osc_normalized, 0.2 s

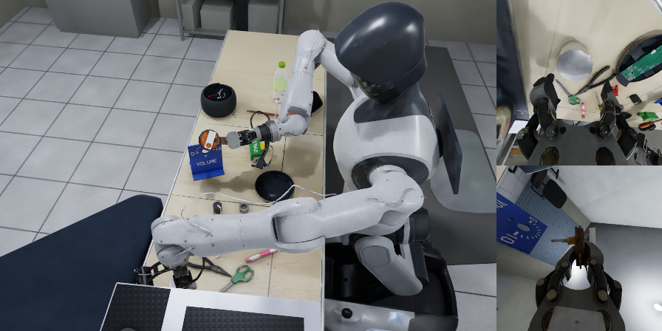R 482 -17 229, 87 49 2, -36 61 71, 15. L 542 411 83, 1 -6 -100, 47 -88 6, 81. Camera 291 835 1122, 9 -64 -76, -99 -15 1

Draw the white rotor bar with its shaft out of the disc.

[-0.039, 0.018, -0.008, 0.001, 0.026, 0.089, 1.00, -0.036, -0.091, 0.047, -0.061, 0.007, 0.048, -0.32]
